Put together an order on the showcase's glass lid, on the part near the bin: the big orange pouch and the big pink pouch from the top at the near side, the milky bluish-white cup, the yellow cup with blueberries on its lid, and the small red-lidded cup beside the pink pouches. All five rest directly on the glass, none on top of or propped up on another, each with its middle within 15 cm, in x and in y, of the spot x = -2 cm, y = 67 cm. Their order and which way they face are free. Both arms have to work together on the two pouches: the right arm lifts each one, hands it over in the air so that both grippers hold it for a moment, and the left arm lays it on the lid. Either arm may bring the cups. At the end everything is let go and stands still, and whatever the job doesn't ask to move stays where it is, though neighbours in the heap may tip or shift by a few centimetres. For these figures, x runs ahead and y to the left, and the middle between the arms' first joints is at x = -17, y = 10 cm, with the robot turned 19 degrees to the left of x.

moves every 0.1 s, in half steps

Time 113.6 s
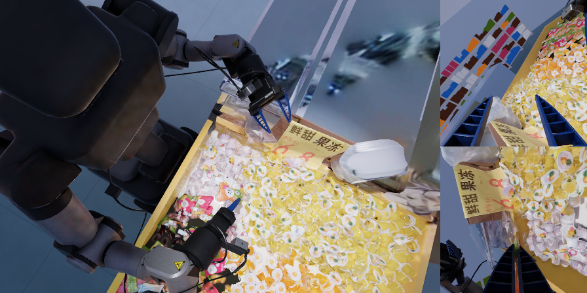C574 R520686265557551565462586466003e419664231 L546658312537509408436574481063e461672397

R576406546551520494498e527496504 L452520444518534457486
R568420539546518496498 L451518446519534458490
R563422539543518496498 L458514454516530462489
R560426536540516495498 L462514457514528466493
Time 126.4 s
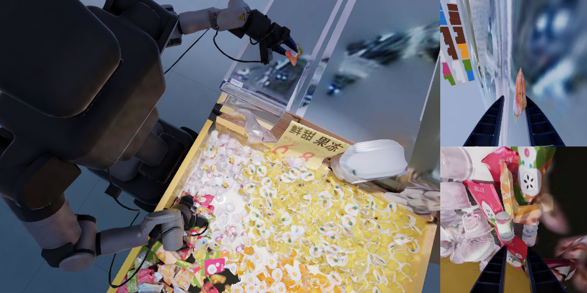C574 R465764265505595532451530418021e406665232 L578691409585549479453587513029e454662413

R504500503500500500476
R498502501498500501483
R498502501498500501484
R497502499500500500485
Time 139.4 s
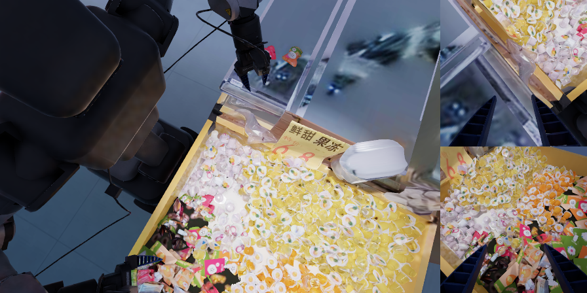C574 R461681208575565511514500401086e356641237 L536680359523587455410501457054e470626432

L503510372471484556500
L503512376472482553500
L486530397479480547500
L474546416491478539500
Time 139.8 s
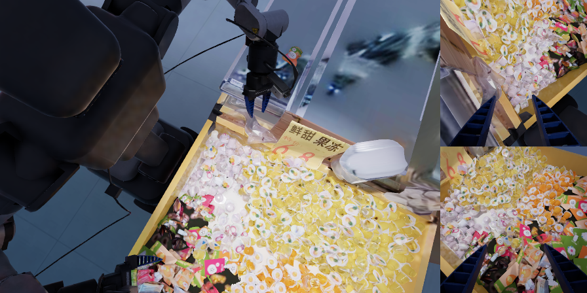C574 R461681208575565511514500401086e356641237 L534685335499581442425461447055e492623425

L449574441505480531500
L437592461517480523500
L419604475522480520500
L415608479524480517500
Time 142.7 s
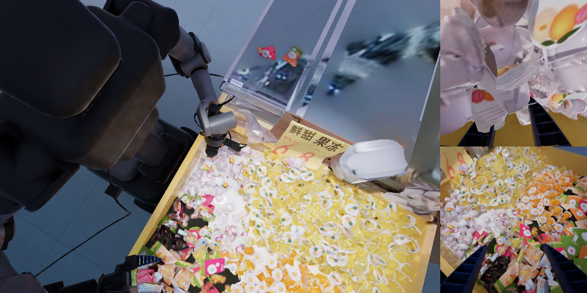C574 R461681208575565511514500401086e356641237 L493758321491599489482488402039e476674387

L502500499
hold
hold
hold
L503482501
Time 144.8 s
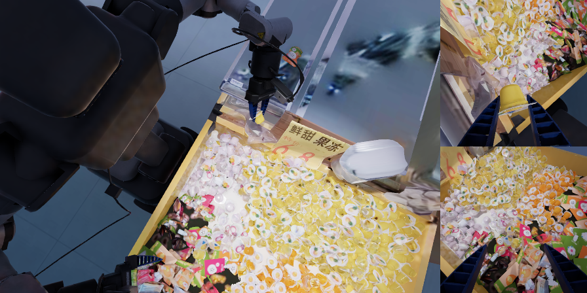C574 R461681208575565511514500401086e356641237 L538684335498579439428457446039e492634422

L581462586501494484490
L575482605508490485490e481452528
L576490614512484485490e480450526
L571498614513484486490
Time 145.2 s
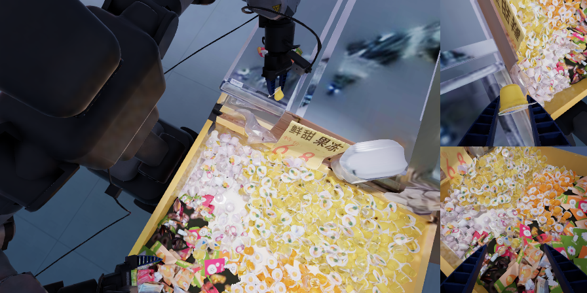C574 R461681208575565511514500401086e356641237 L555680357512582444427469439039e489626426

L567502605510486485490
L553518587508488489490
L540530572507492492490e495494503
L522544547504496498490e498500501
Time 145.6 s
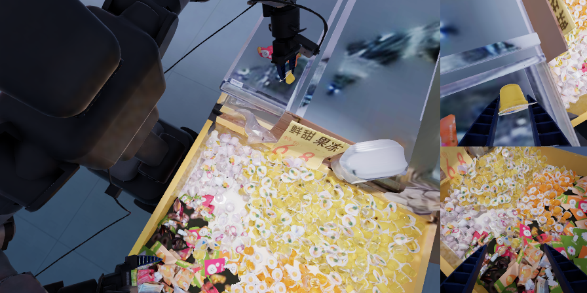C574 R461681208575565511514500401086e356641237 L566684374523584451429480432039e487625427

L510552531
L503548514
L503540505
L500522500500500500527
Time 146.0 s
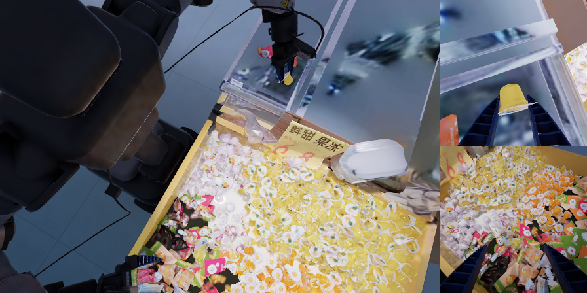C574 R461681208575565511514500401086e356641237 L567692377523584451430479432041e488628426

L497508499500500500527
L497502499500500500522
L497502499500498500505
hold
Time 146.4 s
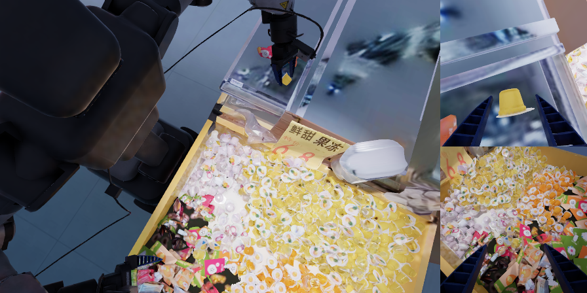C574 R461681208575565511514500401086e356641237 L567692377523584451430480432065e487628426

hold
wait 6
L495472507
L490444516
L482442500499504503500
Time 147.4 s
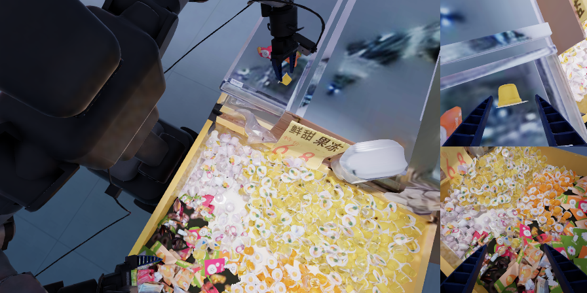C574 R461681208575565511514500401086e356641237 L565686378523584451430479432065e486626428

L472454481497506506500
L459472447493508508495
L449486421492508511495
L440498398491512514493e512488496
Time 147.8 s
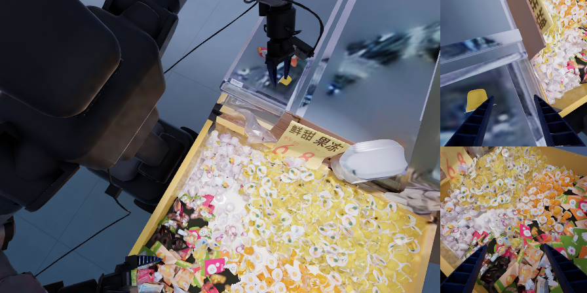C574 R461681208575565511514500401086e356641237 L556680365514582445429470437060e486624428

L436502387491514514500e522490491
L432506384490514515494
L433506381490514515500
L434520388496510514494
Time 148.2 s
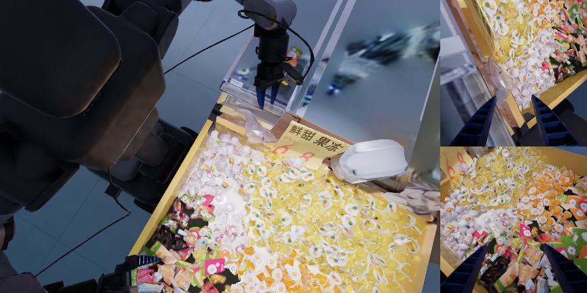C574 R461681208575565511514500401086e356641237 L542682341500579439428457445053e492625425

L435532394499508512500
L435554407508502511500
L437572415515496512500
L436586421521494509500
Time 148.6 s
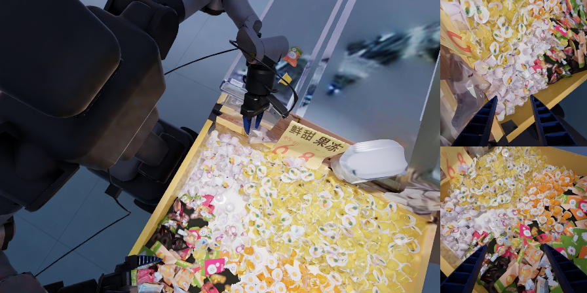C574 R461681208575565511514500401086e356641237 L530695322495584445435456439050e500632416

L438592424525492509500
L436594425525492509500
L438596424525490509500e523584398
L437598427526490511500
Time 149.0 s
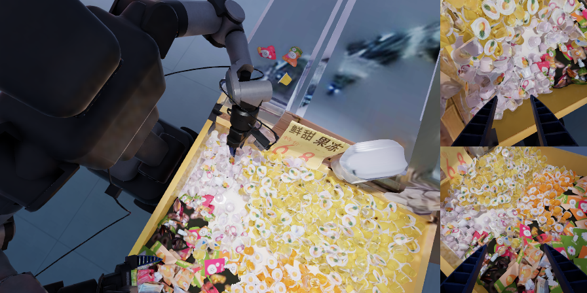C574 R461681208575565511514500401086e356641237 L517716308492592462444464425050e506648397

L439596428526490511500
L444592432525490509500
L444588437523490508500
L450580443522490507500
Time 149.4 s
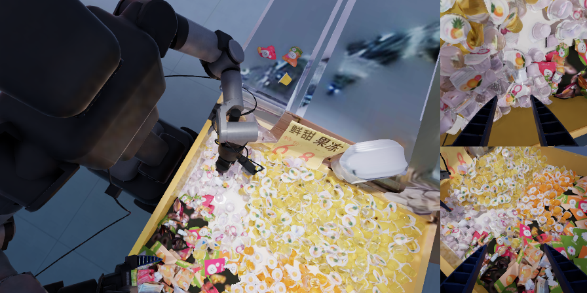C574 R461681208575565511514500401086e356641237 L505735294488597477454474415050e505660374

L455574449522492507500
L478540471511496503500
L495510494
L506502503
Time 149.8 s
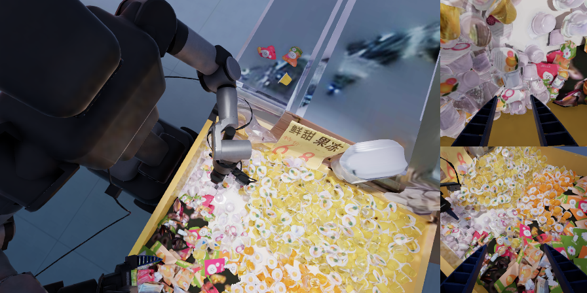C574 R461681208575565511514500401086e356641237 L501742288486598483457479412050e502663363

L504502503
L504502503
L504502503
hold
hold
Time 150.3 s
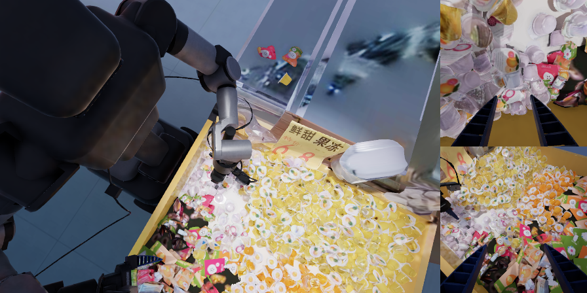C574 R461681208575565511514500401086e356641237 L501742289486598483457479412050e502663363

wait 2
L501524497508496498500
L502550495514492497500
L496552488512494498500
L498550492510494497500
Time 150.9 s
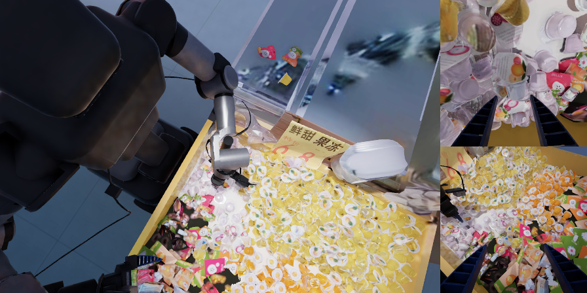C574 R461681208575565511514500401086e356641237 L501751288489599491461487409050e499665356

L498542492506496499500
L497536495
L497528495
L496526500e479510486
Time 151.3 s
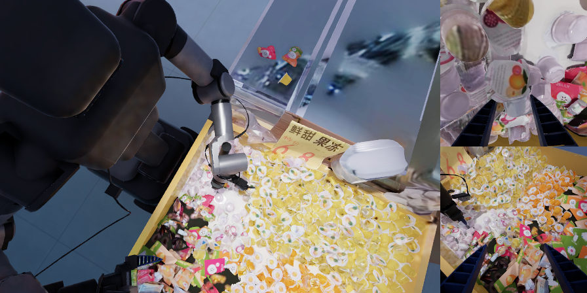C574 R461681208575565511514500401086e356641237 L501758286489599492462488408049e497665351

L497516504502500499460e485508492
L495508507503498501460
L496504505503498501460
L496504505503498501460
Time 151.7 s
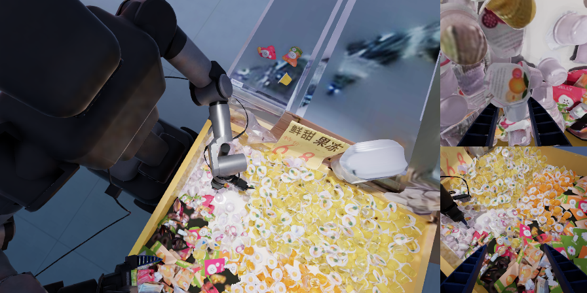C574 R461681208575565511514500401086e356641237 L501760286490599492462489408040e495666350

L496502505501500502460
L496502505
L497502504
L497502504
L497502504
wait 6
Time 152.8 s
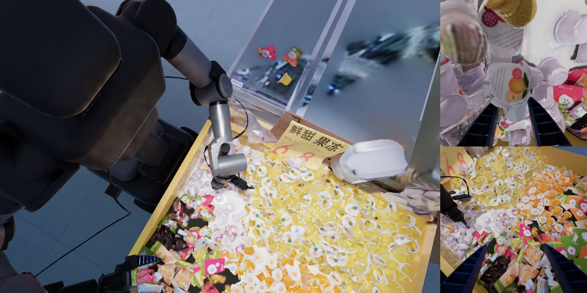C574 R461681208575565511514500401086e356641237 L501760286489599492462489408040e495666351

L499482503
L500464504
L505448502496502500490
L508438498491504500490
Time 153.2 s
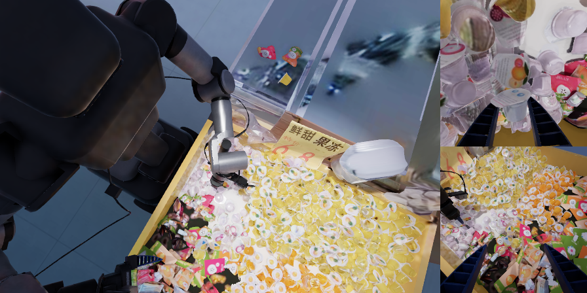C574 R461681208575565511514500401086e356641237 L500752289488599493461489408040e498666356

L514426504485508501490
L516418510480510501490
L532410526478510496490
L540404538474512493490
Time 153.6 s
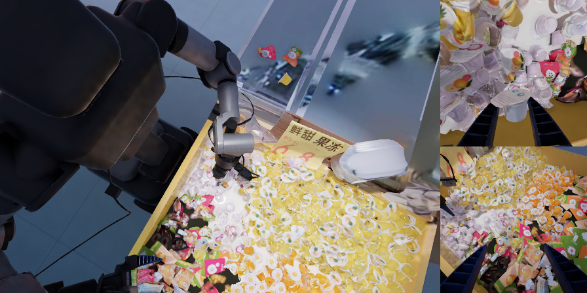C574 R461681208575565511514500401086e356641237 L504736294487597481454477414040e503662371

L555400553473514492490
L563398560471514488490
L567396564470512486490
L567396567471512488490
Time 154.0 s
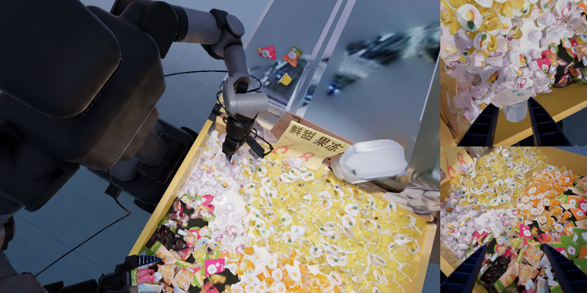C574 R461681208575565511514500401086e356641237 L515715307490592463443464426040e505650395

L569396567470512486490e494402614
L569396567470512486490e483398606
L569398572475512486490
L569398570475512486490
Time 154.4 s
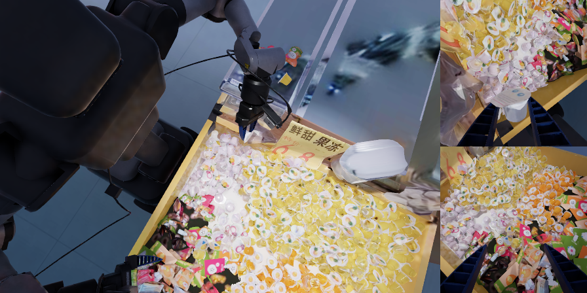C574 R461681208575565511514500401086e356641237 L528695322492584446432455441040e501632416

L565414581481506485490
L560430593486500487490
L551452609498496488490
L545468621509492486490
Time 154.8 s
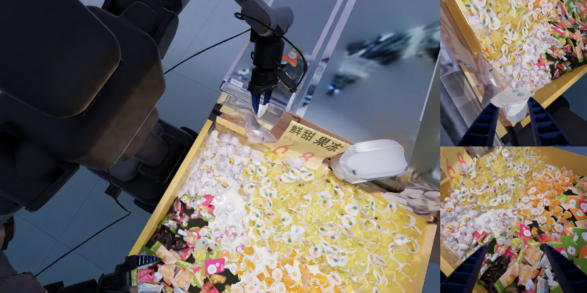C574 R461681208575565511514500401086e356641237 L539682343499581441428458445040e491619426

L537482627516488487490e440490532
L535486631516486487490e440502527
L535492622513488486490
L534496616516488487490
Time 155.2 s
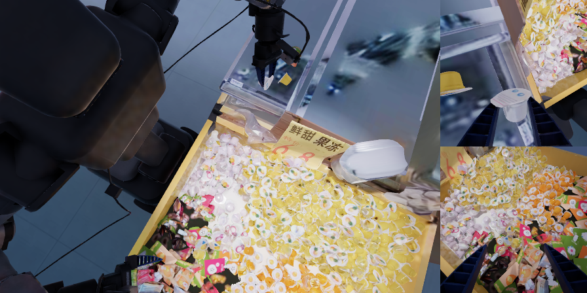C574 R461681208575565511514500401086e356641237 L545681370510587452430471435040e480618431

L529510593511490490490
L526524575507492492490
L519538549504496495490e492500502
L517542527e502500499
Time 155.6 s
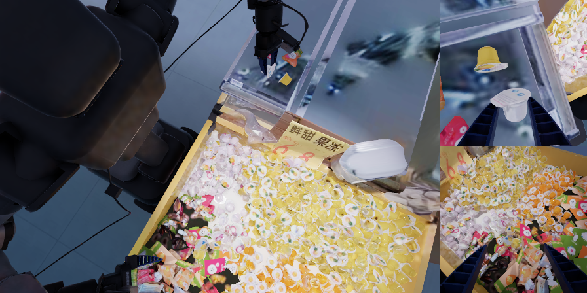C574 R461681208575565511514500401086e356641237 L549688384515589457432478431040e476619433

L509540513
L508532503
L508514498498500496522
L507500496498500496522
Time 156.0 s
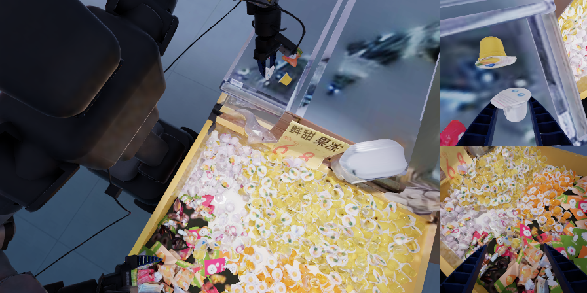C574 R461681208575565511514500401086e356641237 L549693385515589457432477430050e477620432

L505498497501500497519
L507496496
L506496495
L505496497
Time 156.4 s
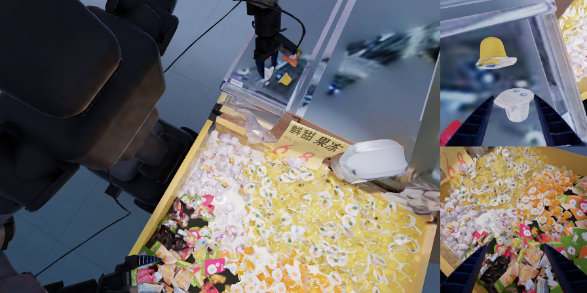C574 R461681208575565511514500401086e356641237 L550693385515589457432478430061e477620432

L504498498
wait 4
L497470506
L493442513
L491442496496502502500
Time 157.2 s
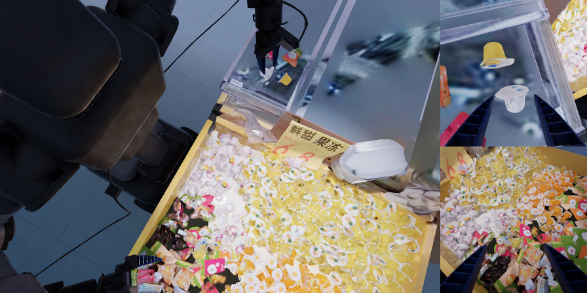C574 R461681208575565511514500401086e356641237 L549686386515589456431478431061e476618433

L488452477495502503500
L481470442491506505496
L477484413489508508500e522478495
L474496387487510509494e537478489
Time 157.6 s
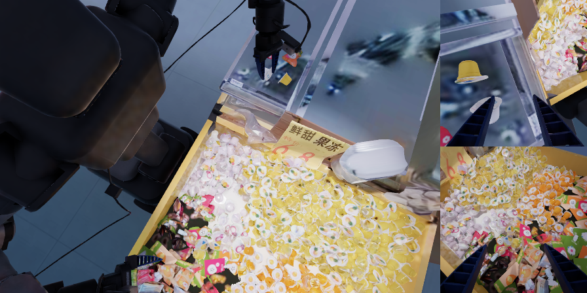C574 R461681208575565511514500401086e356641237 L546680372510586449430470435057e479615432

L472504377487512509500
L469506372485512510494
L471504371485512510500
L468514375488514507494
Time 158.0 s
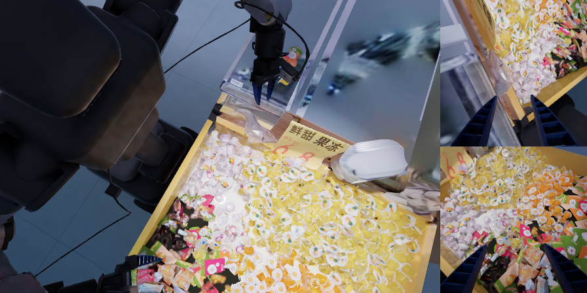C574 R461681208575565511514500401086e356641237 L540681345500580440428459445050e490614427

L468522379490516503500
L461538387495518498500e550562462
L460548390496520493500e540586456
L452566396498522488500
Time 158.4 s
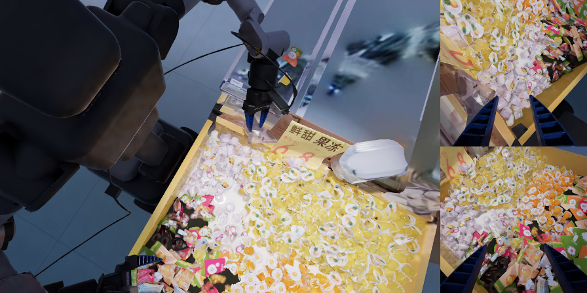C574 R461681208575565511514500401086e356641237 L533691322496579438420460455047e500625419

L451576402502522483500
L447582404504524482500
L447582404503524480500
L446584406504522482500
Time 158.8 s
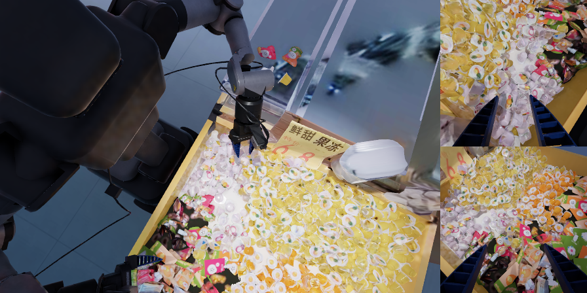C574 R461681208575565511514500401086e356641237 L524708303498581441409475468047e504643405

L447584408505522484500
L450584409504522482500
L448586410504522482500e478578407
L446588411507522483500e471572402
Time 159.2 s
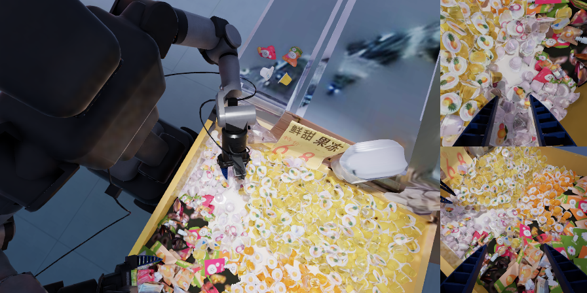C574 R461681208575565511514500401086e356641237 L514726283501583444402489482047e502659387

L448586410507522483500
L450582413504522482500
L452578417505520484500
L456574426506518486500
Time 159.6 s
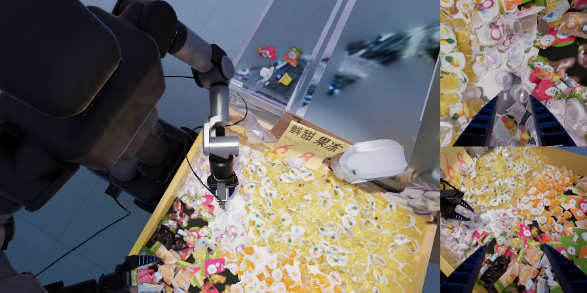C574 R461681208575565511514500401086e356641237 L505743266504585447400503497047e496668367

L463564429503518485500
L479538464503510492500
L491510491
hold
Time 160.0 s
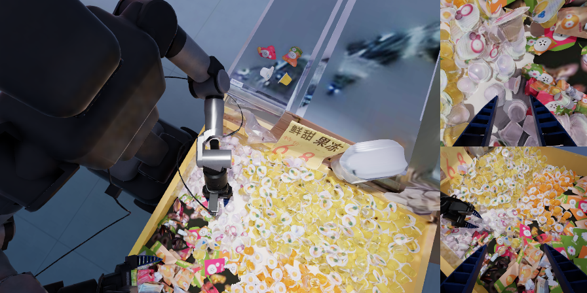C574 R461681208575565511514500401086e356641237 L501749259505585447400508503047e493669358

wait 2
L503522494498504496500
L507544487495506496500
L505550488495508496500
L505546488497508495500
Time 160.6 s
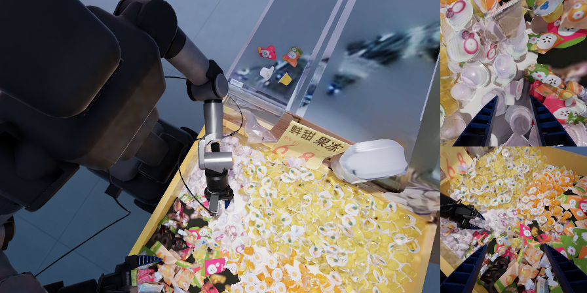C574 R461681208575565511514500401086e356641237 L503757256505583444401512508047e491669354

L504542486498504496500
L501538486498504496500
L500530487
L501524488
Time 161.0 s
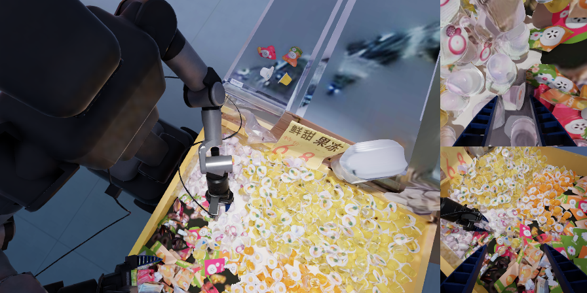C574 R461681208575565511514500401086e356641237 L503764254506582443401514510047e489669347

L501520488
L501518488
L499510494500500500460e501490477
L497504499500500500460e507494492
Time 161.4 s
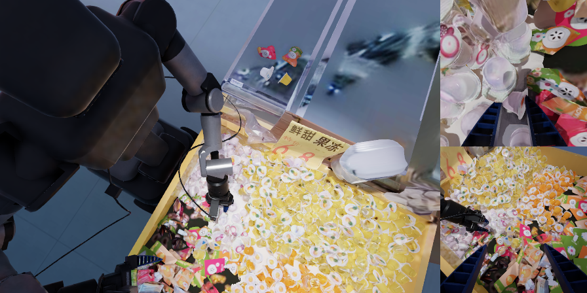C574 R461681208575565511514500401086e356641237 L503767251506582443401514509032e488667341

L501502502500502500468
L501502502501500502470
L502502504502500499470
L499502503502500499470
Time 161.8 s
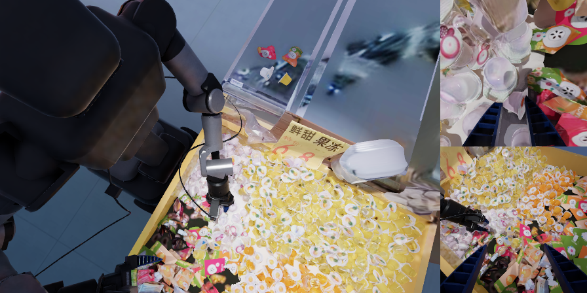C574 R461681208575565511514500401086e356641237 L503767252506582443402514510031e488667341

hold
hold
hold
hold
L497484508
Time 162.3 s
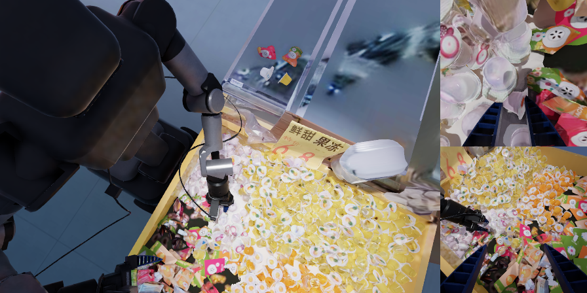C574 R461681208575565511514500401086e356641237 L503766252506582444401513510031e489667342

L497468515
L499450516499496503490
L498440517500494504490
L499428523501492506490
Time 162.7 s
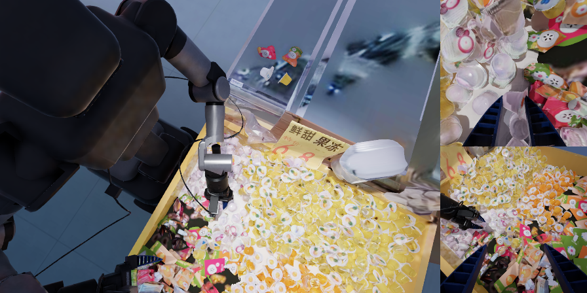C574 R461681208575565511514500401086e356641237 L502757257505584446401510507031e494668354

L501422531502490508490
L513414547499486512490
L524412559499482514490
L539412574495480516490
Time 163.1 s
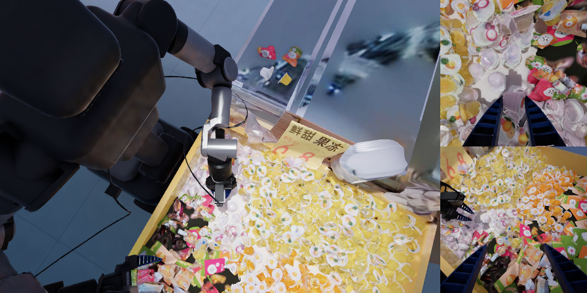C574 R461681208575565511514500401086e356641237 L505740269503585447400500495031e500664369

L545410581494480519490
L553412592494478519490
L552408590491478518490
L550410591494478519490
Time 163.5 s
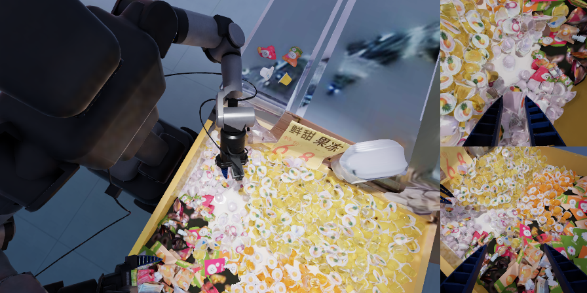C574 R461681208575565511514500401086e356641237 L514722288498583444403484480031e505653391

L552408590494478519490e499436593
L554406589494476519490e491432591
L554410594494476519490
L553410592493478517490
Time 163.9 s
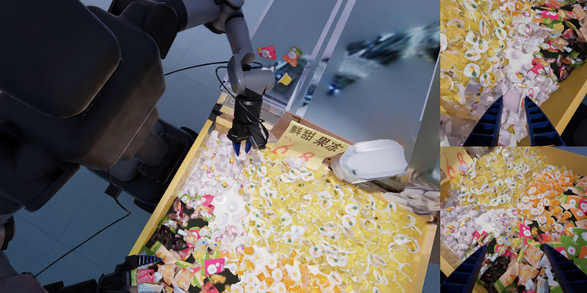C574 R461681208575565511514500401086e356641237 L524703307495580440412468465031e504637409

L554410594496476518490
L550414596498478517490
L550420596497478515490
L538438607502482508490e456410546
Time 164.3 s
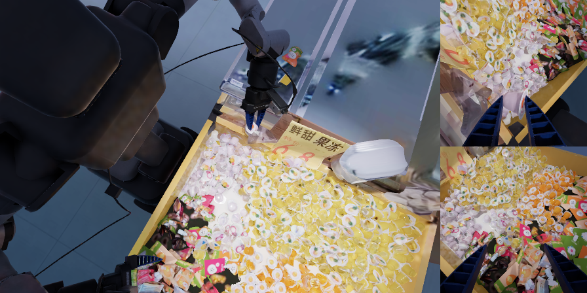C574 R461681208575565511514500401086e356641237 L533686328494578437423457454031e499617422

L526452615508486503490e449412540
L507474621513490500490
L501492579510494497490
L493496585514496497490
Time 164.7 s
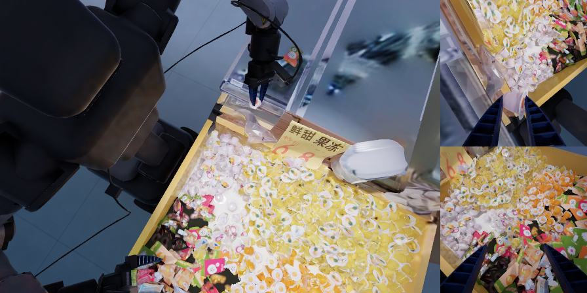C574 R461681208575565511514500401086e356641237 L535681349497582443426461446031e487607429

L491490616519498492490
L494490634519498488490
L494494625517498489490
L496498617516496492490
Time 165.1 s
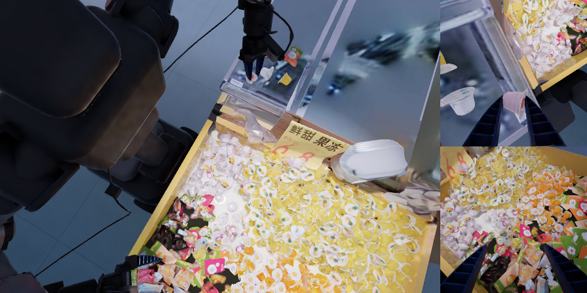C574 R461681208575565511514500401086e356641237 L532680375503589455424473441031e473612434

L501514597512496493490
L505528579508496494490
L506538551505498497490e489488501
L507546530e504486500
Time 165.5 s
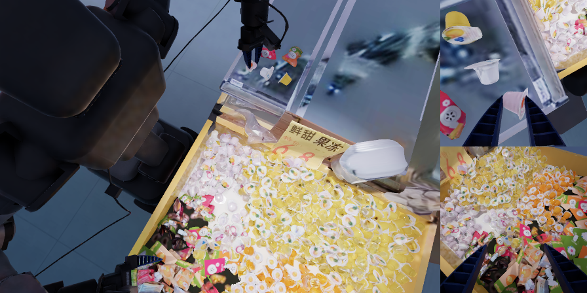C574 R461681208575565511514500401086e356641237 L533687389507592460424479439030e467613435

L504544516
L504538507
L504518500499500498528
L504504498499500498528
